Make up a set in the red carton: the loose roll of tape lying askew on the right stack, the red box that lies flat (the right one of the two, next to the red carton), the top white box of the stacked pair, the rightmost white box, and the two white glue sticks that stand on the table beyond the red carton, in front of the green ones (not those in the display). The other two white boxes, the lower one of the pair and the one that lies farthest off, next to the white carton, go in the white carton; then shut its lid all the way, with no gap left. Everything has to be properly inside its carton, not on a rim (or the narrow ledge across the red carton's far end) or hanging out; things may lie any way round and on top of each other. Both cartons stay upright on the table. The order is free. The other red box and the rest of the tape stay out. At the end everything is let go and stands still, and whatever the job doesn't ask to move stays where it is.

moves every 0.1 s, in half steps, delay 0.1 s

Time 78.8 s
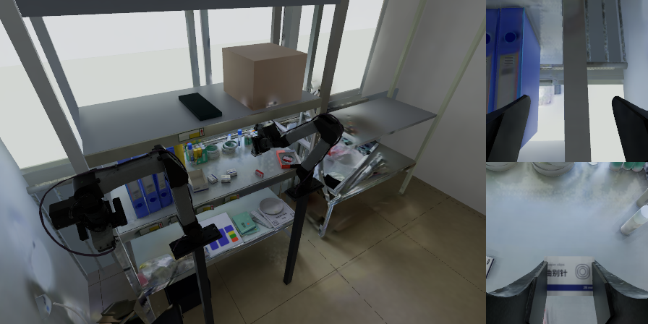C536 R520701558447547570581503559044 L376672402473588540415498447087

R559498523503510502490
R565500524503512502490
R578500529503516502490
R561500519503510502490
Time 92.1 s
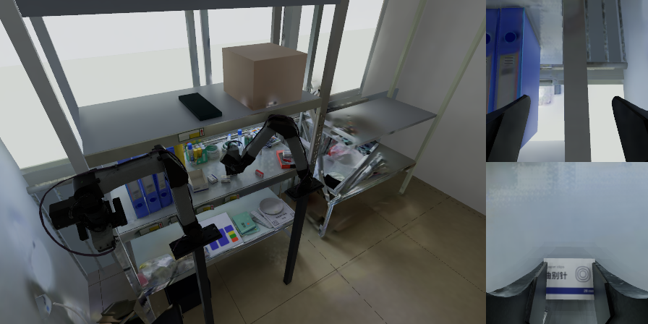C536 R484723537471550582594500533044 L376672402473588540415498447087

R495498497
R497498498
R495498497
R497498498
R497498498
R495498497
R497498498
R497498498
R497498498
R497498498
R497498498
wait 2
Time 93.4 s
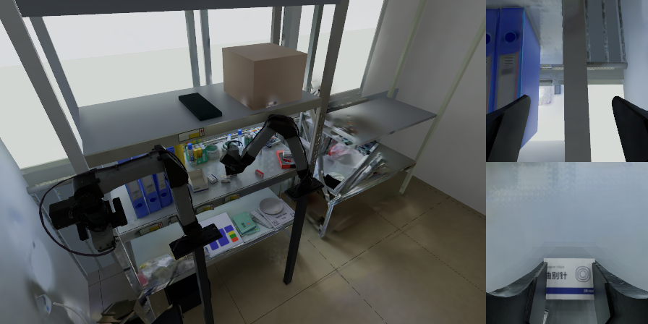C536 R483723537470550581594501534044 L376672402473588540415498447087

hold
R501474498500500507490
R503452499500500512490
R512432500498498515490
R526420504499496513490
R560438517500498504490
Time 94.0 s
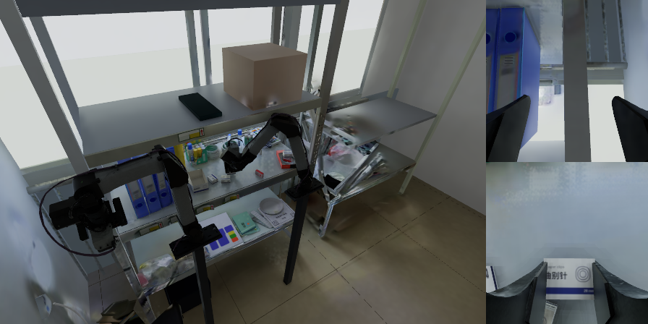C536 R482717536465550580593508536044 L376672402473588540415498447087

R588466528500500493490
R605486534500500484490
R584496524500500484490
R583494521500500484490
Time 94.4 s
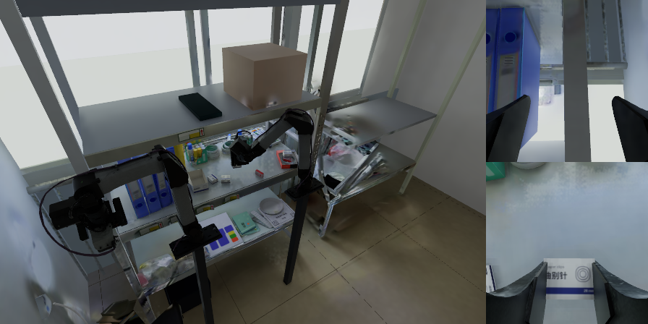C536 R491710540463550578593512536043 L376672402473588540415498447087

R587494521500500484490
R608494526501500482490
R589494522501500482490
R588496519501500482490
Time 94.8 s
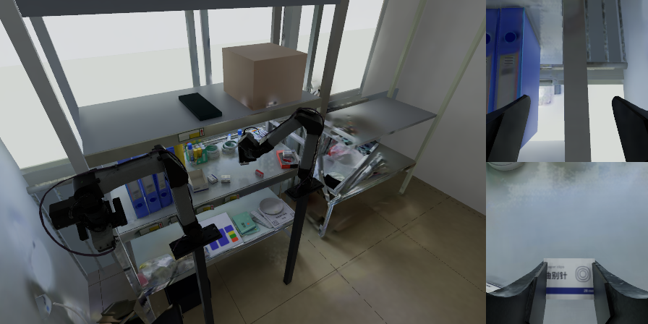C536 R502707543464552578593510536043 L376672402473588540415498447087

R591500519501500482490
R611502521499500481490
R589502515500500484490
R584502515502500485490
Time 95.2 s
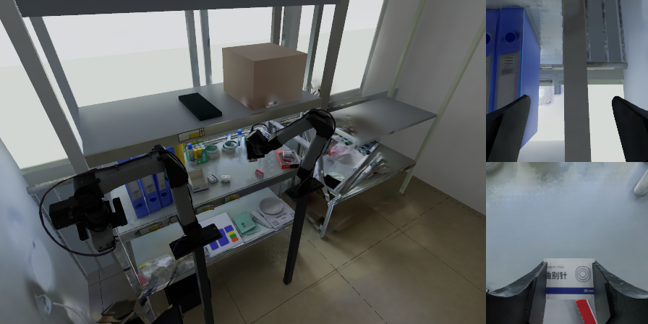C536 R514704547466553578593508535044 L376672402473588540415498447087

R587506514500500484490
R605508518501502482490
R607500519504502486490
R604500517505500487490
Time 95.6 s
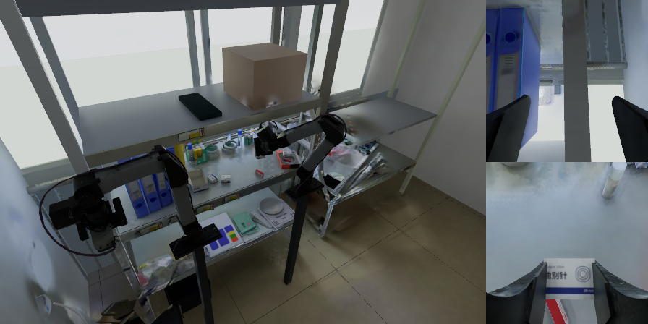C536 R526701551468552579594507533044 L376672402473588540415498447087

R596506514504498486490
R594510513504496486490
R592514512503492488490
R570518504501490487490
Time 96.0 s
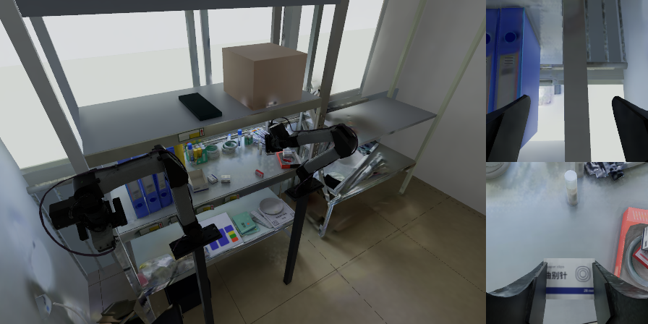C536 R540698556471549582595507530044 L376672402473588540415498447087

R562516509505494491490
R561516515509498493490
R564514521511502497490
R563506530516508500490
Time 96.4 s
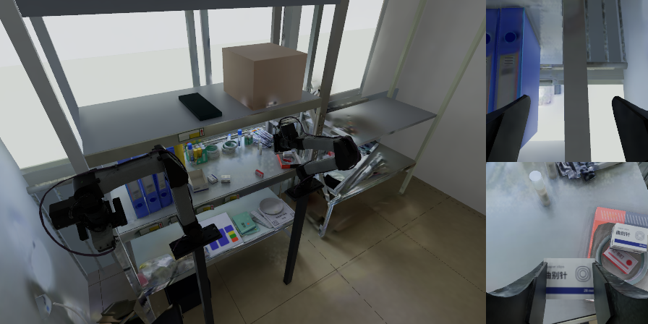C536 R553699559474547584596504527044 L376672402473588540415498447087

R558502536520510502490
R543502530517508503490
R536504530517508503490
R532506533518510501490
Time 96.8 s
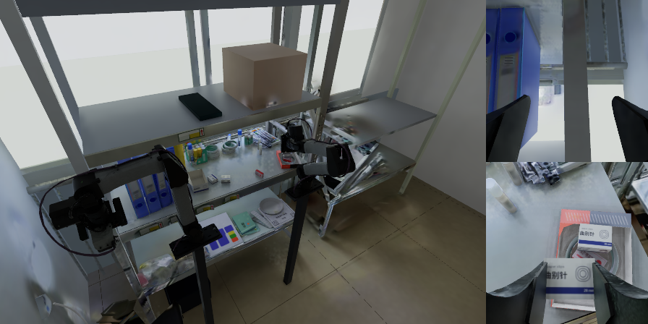C536 R563701563482544588598504518044 L376672402473588540415498447087

R537520531514514499490
R537532528510514499490
R527538521504510498490
R520534514502506497490
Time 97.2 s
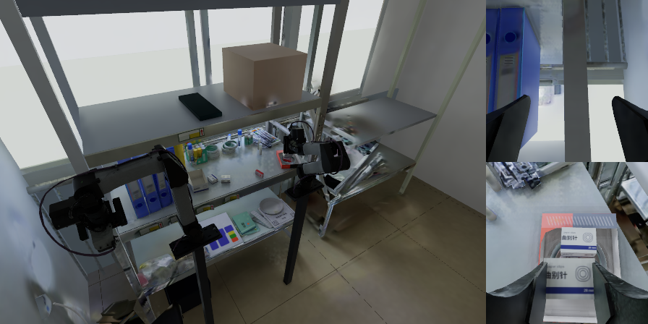C536 R569707566489543590599504511044 L376672402473588540415498447087

R512522512504504498490
R507518509503502499490
R505516507501502498490
R503516506501500498490
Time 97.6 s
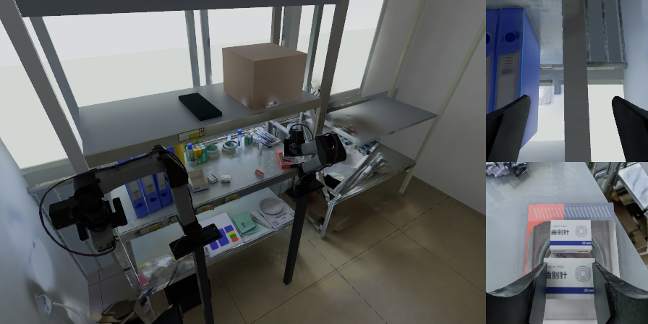C536 R571713567491547588600503508044 L376672402473588540415498447087

R504514505501500498490
R504512505501500498490
R505514503499500497490
R503516502
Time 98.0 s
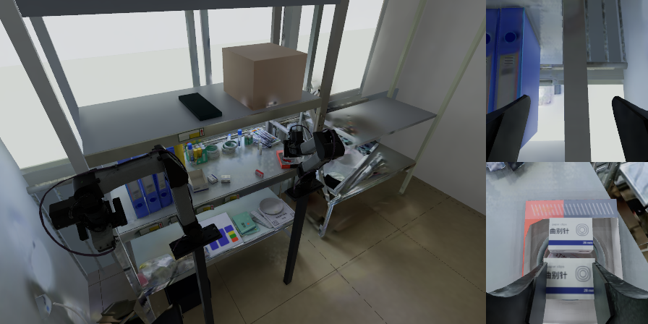C536 R571715568491550586600502508044 L376672402473588540415498447087

R503512502500500496490
R505506503
R505502503
R505498503
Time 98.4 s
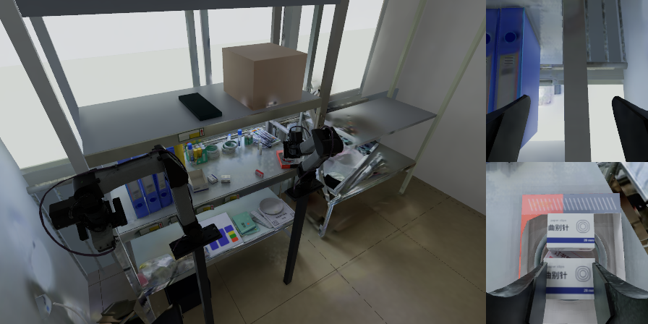C536 R571717568492552585600502509044 L376672402473588540415498447087

R503498502
R503500502
R503498502
R504500500
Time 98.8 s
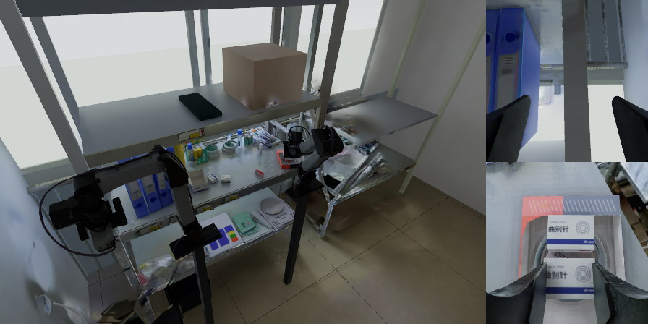C536 R571717568492551586600502509044 L376672402473588540415498447087

R504504498
R504504498
hold
hold
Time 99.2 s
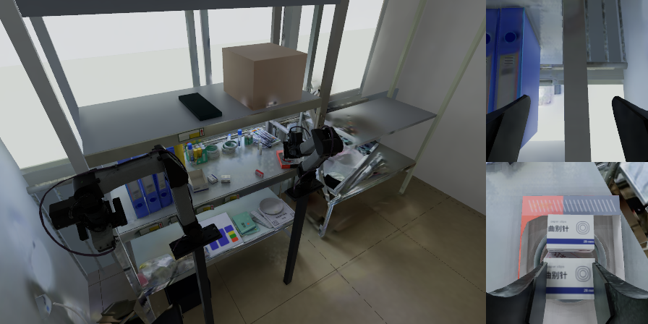C536 R571717568491550586600501509044 L376672402473588540415498447087

hold
hold
hold
R503500499500502500514
R503500499500502500512
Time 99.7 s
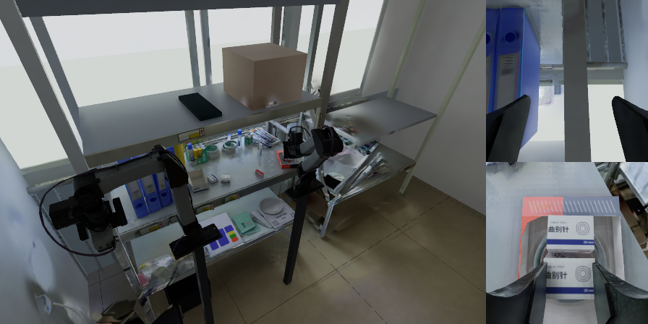C536 R571717568491550586600501509045 L376672402473588540415498447087

R503500499500502500509
hold
hold
hold
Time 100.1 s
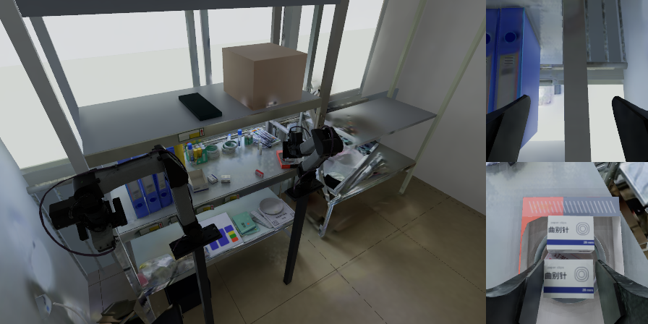C536 R571717568491550586600501509055 L376672402473588540415498447087

R501482498506500501500
R502462497512500503500
R480428511522490501500
R457412521524482498500
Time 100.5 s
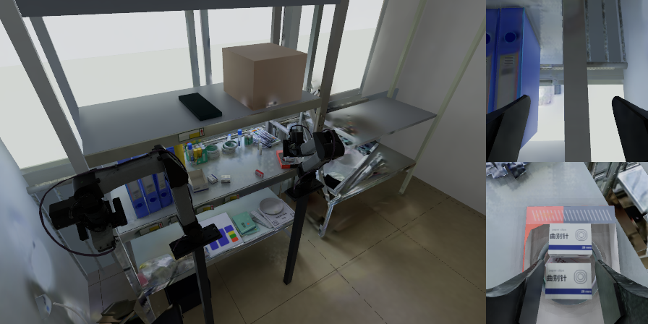C536 R571712569491543590600502509055 L376672402473588540415498447087

R437428528516474496495
R419432536514470496495
R414438540513468498500
R427450534510474499500
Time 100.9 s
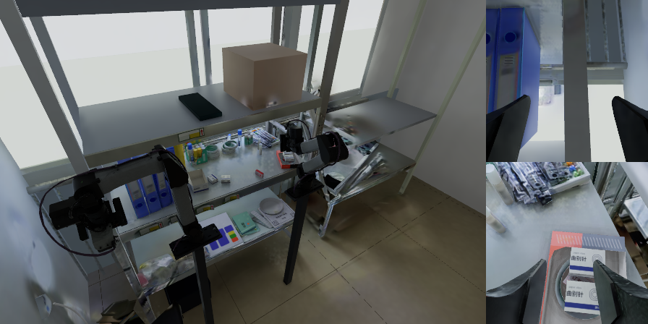C536 R563703572481535592598500520051 L376672402473588540415498447087

R422464533508472502495
R410474531505468503495
R398488531503464502500
R397498525501464503500
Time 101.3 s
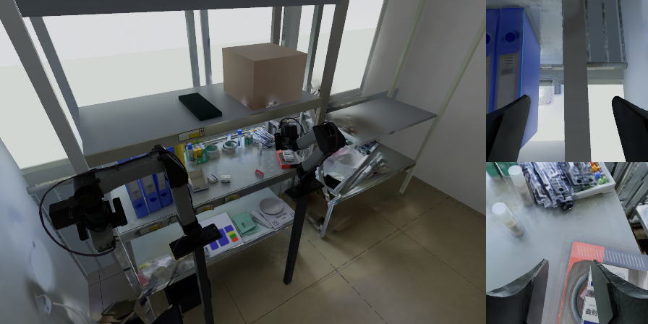C536 R554705575473539588595498530047 L376672402473588540415498447087

R407496524501466505500
R415494522503470506500
R423490520503474506500
R435484515505478507500
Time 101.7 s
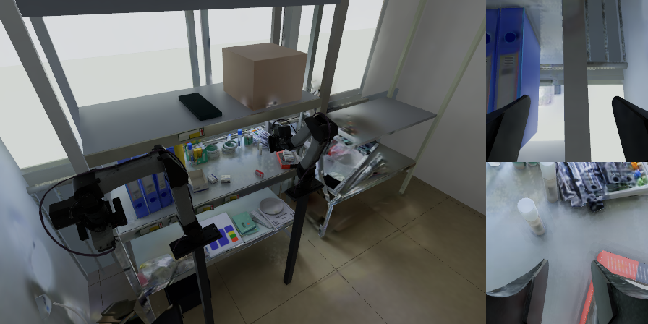C536 R544710577464544582591498541046 L376672402473588540415498447087

R443482515505480507500
R447484515505480507500
R446486513503480506500
R447488511503482506500
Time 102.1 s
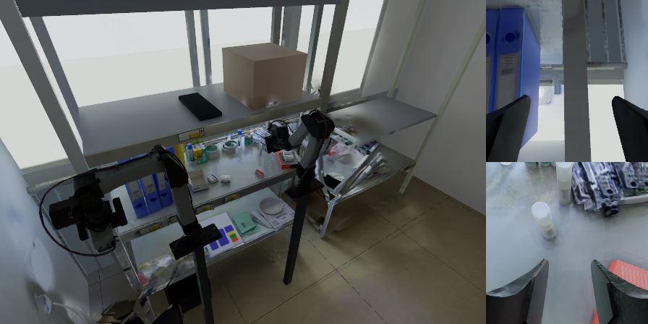C536 R540712578460544580589499545046 L376672402473588540415498447087

R447486511505482507500
R449486512503482506500
R452488511503482506500
R454484510503484506500
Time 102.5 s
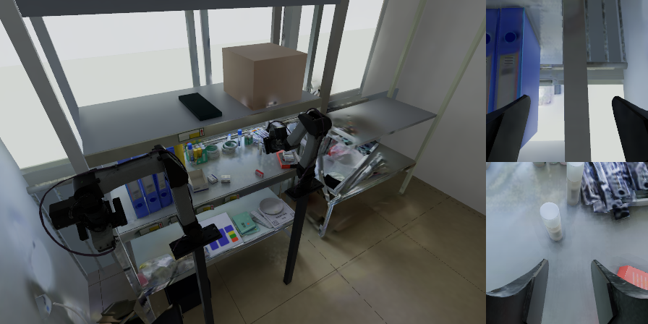C536 R538714578458545578588500548046 L376672402473588540415498447087

R458482508504486505500
R461480507504486505500
R464480509504488505500
R467482509504488505500
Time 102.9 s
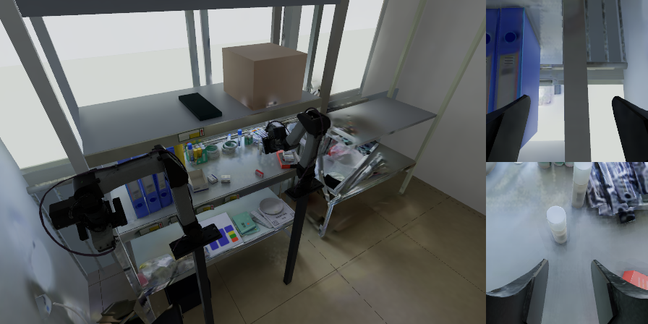C536 R536714578456545578587500549046 L376672402473588540415498447087

R468482507504488505500
R468482507504488505500
R474484505504490505500
R482492503502494504500
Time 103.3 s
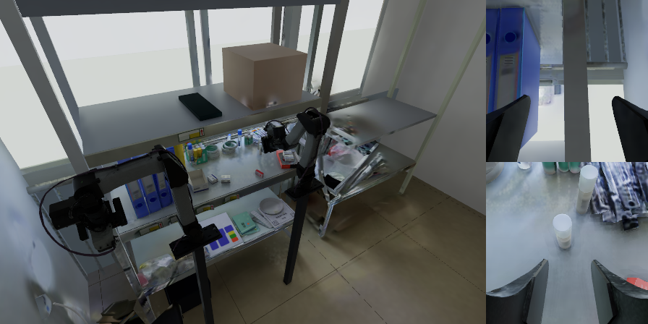C536 R534712579453543577586500552046 L376672402473588540415498447087

R491498499
hold
hold
hold
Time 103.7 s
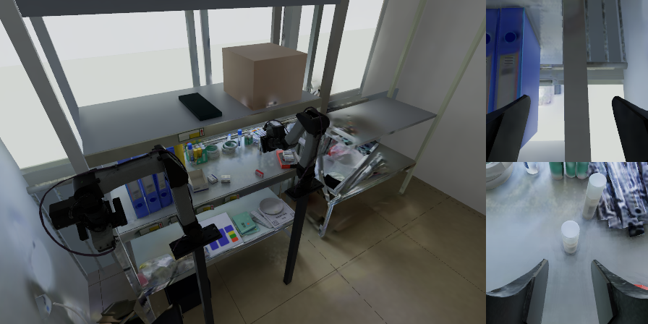C536 R532712579451542576584501554046 L376672402473588540415498447087

hold
R494500515
R485502526
R481504533
R483506529
